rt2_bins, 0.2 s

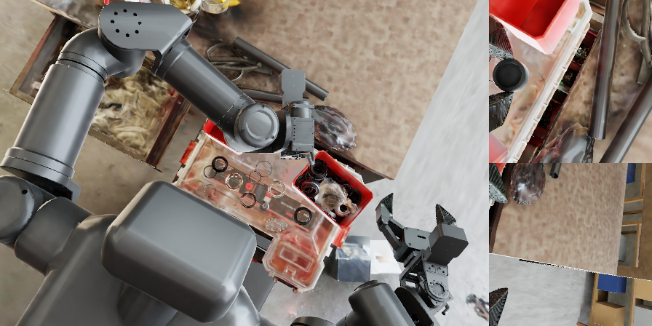R 378 -342 183, 78 21 -58, 27 -96 2, 95. L 345 -24 90, 3 14 -99, 49 -87 -11, 40. Camera 148 -50 1061, 12 7 -99, 50 -87 0

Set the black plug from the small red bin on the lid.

0 128 128 128 128 128 128 0 127 128 114 128 128 128 157
